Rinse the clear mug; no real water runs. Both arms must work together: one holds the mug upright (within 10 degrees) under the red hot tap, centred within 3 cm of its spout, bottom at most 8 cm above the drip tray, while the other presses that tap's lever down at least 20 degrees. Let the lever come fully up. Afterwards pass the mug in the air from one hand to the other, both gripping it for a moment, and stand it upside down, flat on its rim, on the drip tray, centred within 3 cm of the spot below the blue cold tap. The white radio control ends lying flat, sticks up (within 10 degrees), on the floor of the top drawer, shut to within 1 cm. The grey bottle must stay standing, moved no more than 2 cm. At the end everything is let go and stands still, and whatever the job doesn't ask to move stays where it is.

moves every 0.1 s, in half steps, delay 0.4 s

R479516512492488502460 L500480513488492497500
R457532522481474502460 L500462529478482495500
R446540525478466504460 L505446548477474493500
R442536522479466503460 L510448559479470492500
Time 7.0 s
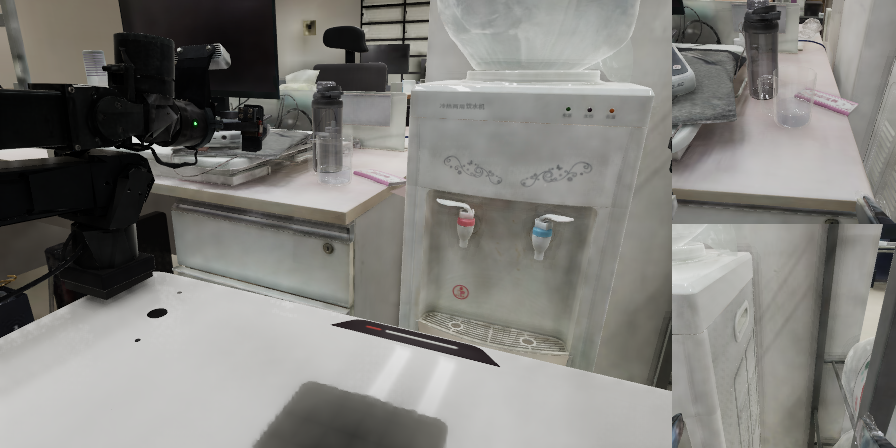C519 R597518357541505591591501459088 L465521420540517590591501459087

R462520513487478501460 L507466543486478493500
R467514509489480501474 L512476545490480493500
R462518509487478501493 L523482555488478497500
R458522509487476501500 L527480558488478497500
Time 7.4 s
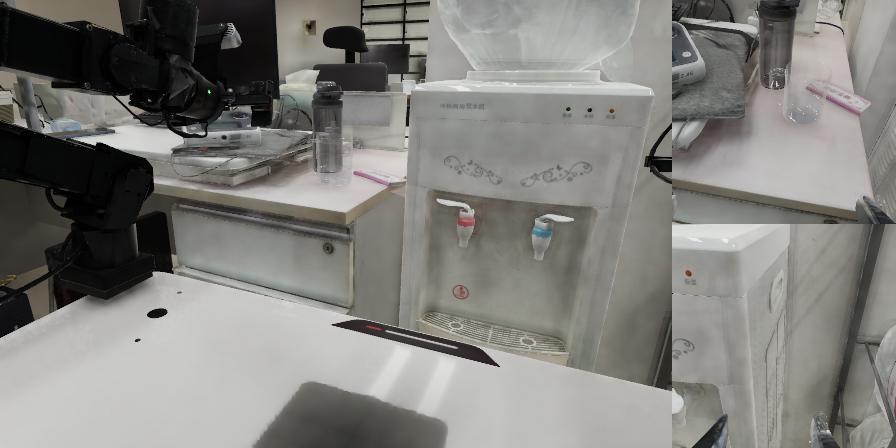C519 R589525361523520595597499476027 L467514427529533590596494471087

R459522506487476501500 L531486558492478497500
R458520504487476501500 L536498558493478499500
R457520502488476503500 L538504558494478501500
R472510502492484502500 L537506556496478500500
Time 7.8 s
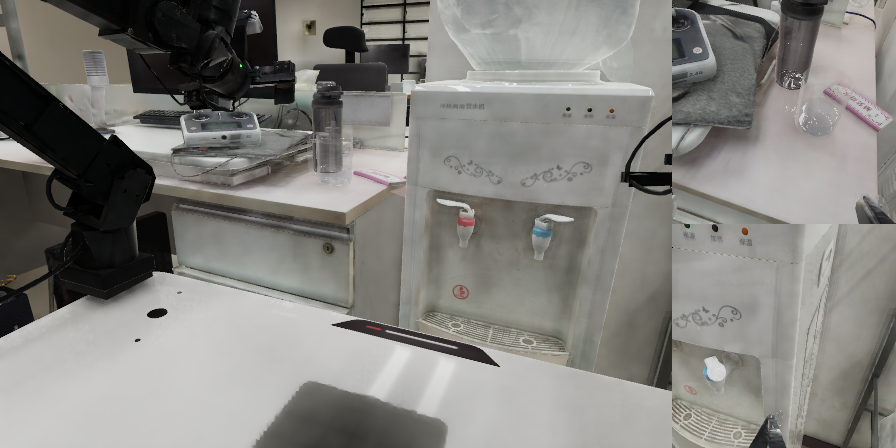C519 R583529362512527595599499488000 L471512435520541589598492482087

R487500501498492501500 L540514554498480501500
R496494502 L541518550498480501500
R498494501 L541524545500482500500
R498494501 L540528543501482502500
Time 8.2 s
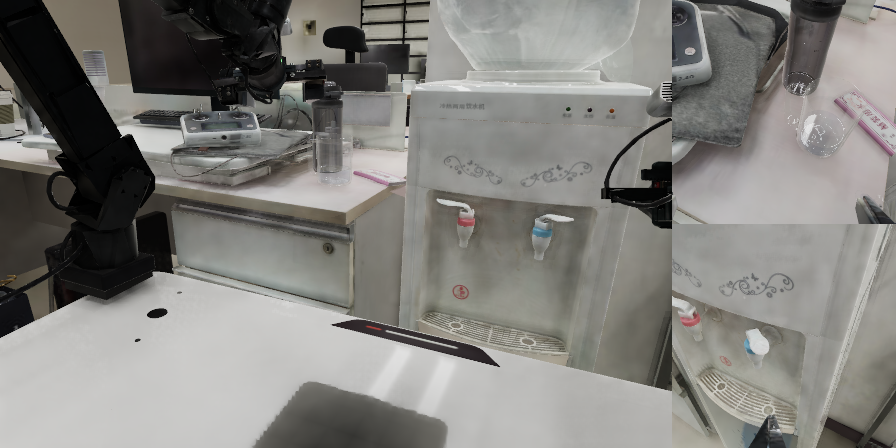C519 R576534362498536593600501501000 L479514446509547588600493494087

R498496501 L541532541502482504500
L539532537503482503500
L537536533503482503500
L535536528503484503500
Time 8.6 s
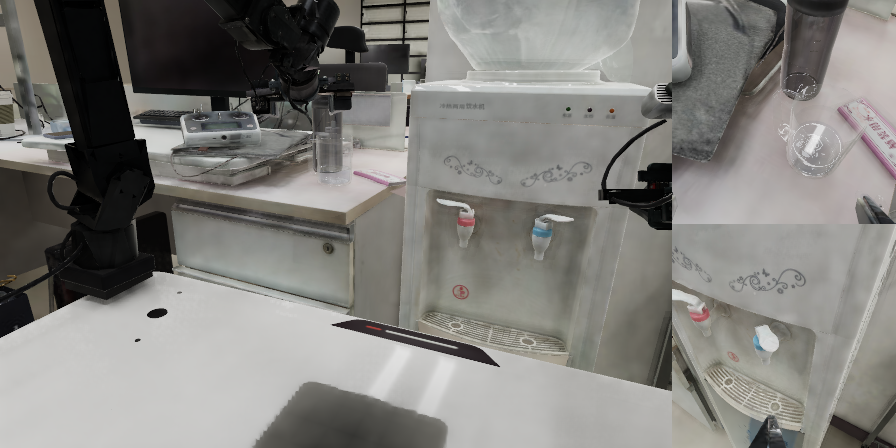C519 R575534362496536593600501504000 L489521456498551586600496505087

L521520517503488503500
L514516511505490502500
L512516512505490502500
L514520511503492503500
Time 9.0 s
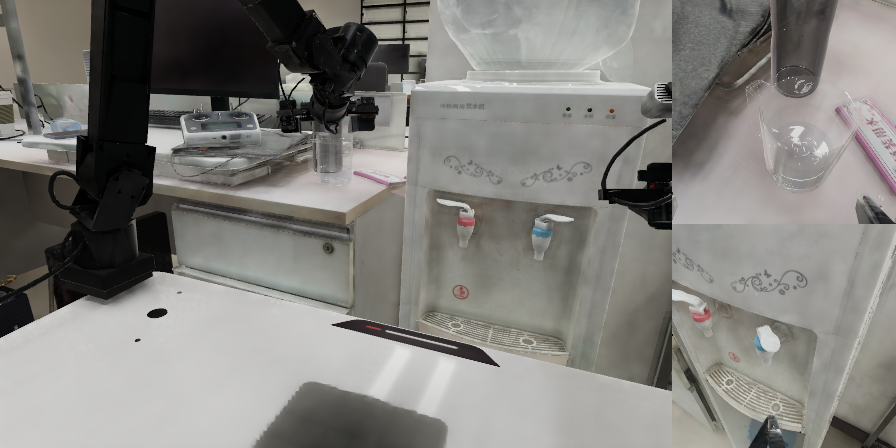C519 R575534362496536593600501504000 L497529462490551586599499513087

L510514508503494501500
L508508507504494500500
L505506506504494500500
L505504506505494502500
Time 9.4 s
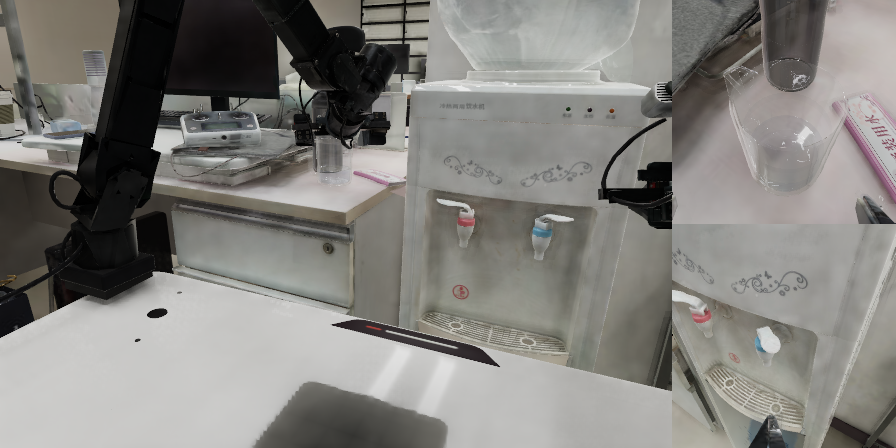C519 R575534362496536593600501504000 L501534464485550585599501517087

L505504506505494502500
L504504505504494500500
L503502505503494501500
L500496504503494501500
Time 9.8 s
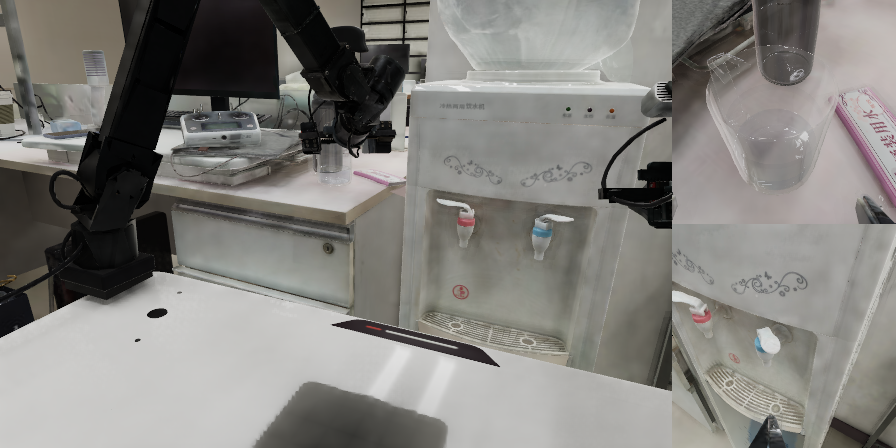C519 R575534362496536593600501504000 L503537465483549585598502518087

L496494502
L495496498
L495496498
L495496498
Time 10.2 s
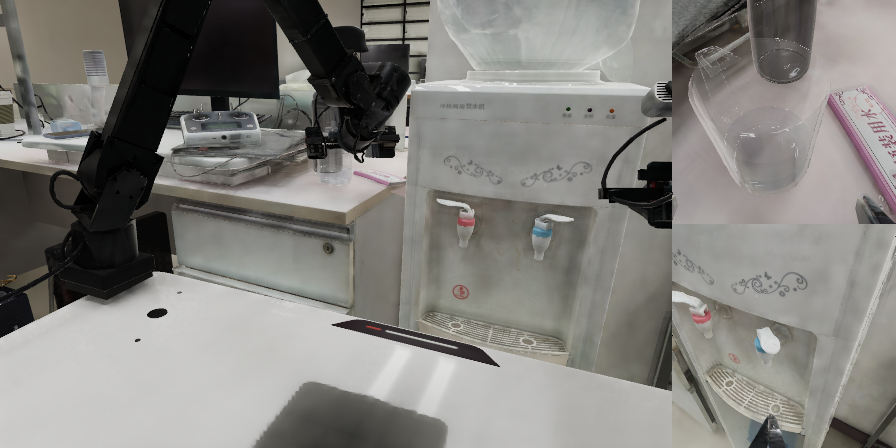C519 R575534362496536593600501504000 L505539467482549585598502520087

L496496500
hold
hold
hold
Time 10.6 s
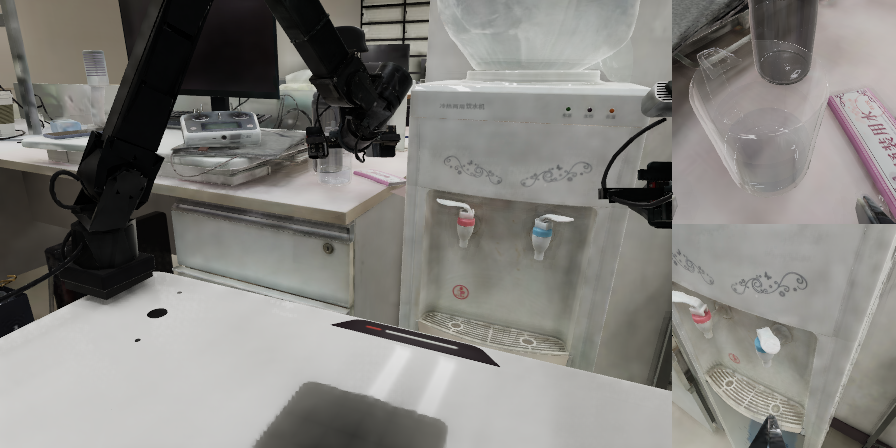C519 R575534362496536593600501504000 L504539466480548585598502521087

hold
L496518520
L490538540
L490548549
L494540545
L501524530
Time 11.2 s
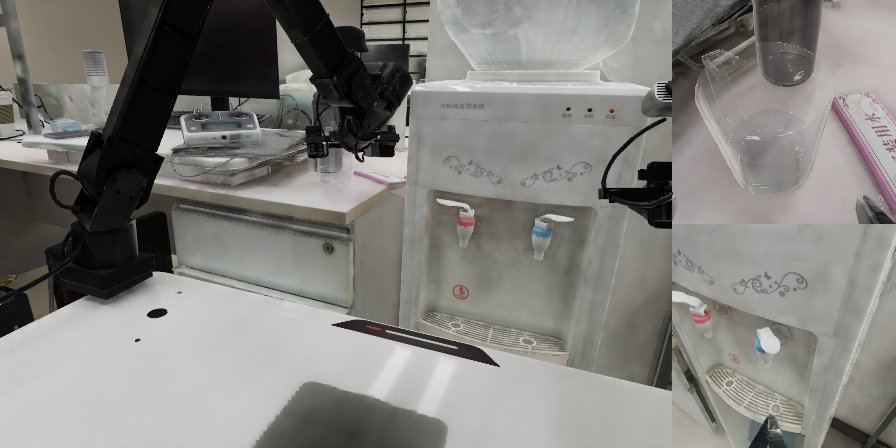C519 R575534362496536593600501504000 L504539467480548586598502522087

L503518525501506497500
L503518525
L503516525
L501512517
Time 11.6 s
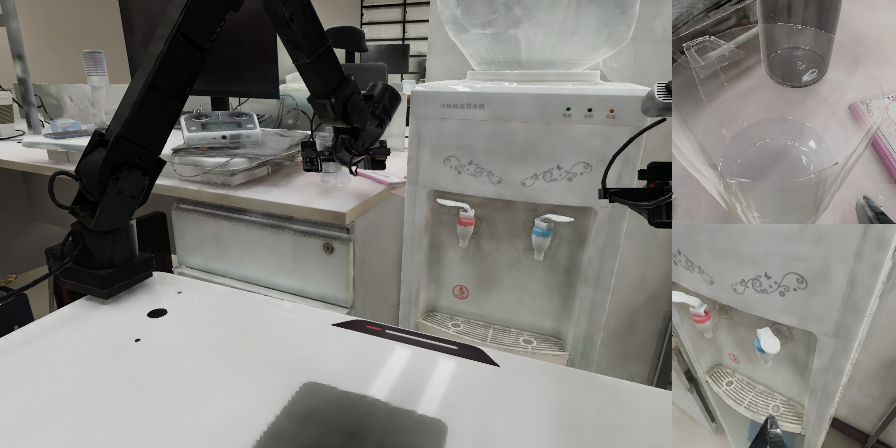C519 R575534362496536593600501504000 L501547474478548585597503524087

L502510514
L503510516
L503510516
L502510514
